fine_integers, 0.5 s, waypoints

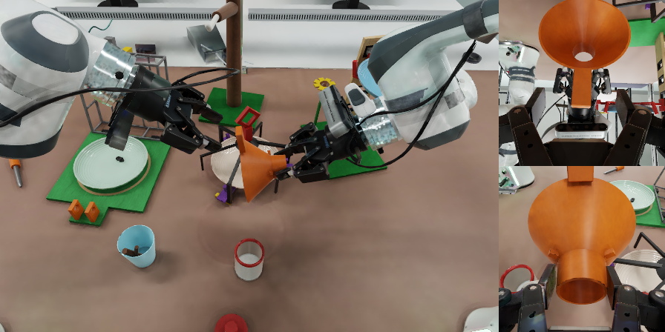R 302 -85 217, -1 82 -57, 100 1 0, 48. L 299 41 315, -1 -80 -60, 100 1 -3, 71. Camera -134 6 728, 65 -4 -76, -2 -100 3
30153,-8539,21716,-16309,-16477,-8466,4812,29923,4099,31465,16451,16979,-8587,7122

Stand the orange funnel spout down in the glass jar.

30139,-8547,21670,-16333,-16540,-8430,772,30535,672,30426,16312,16732,-8886,7066
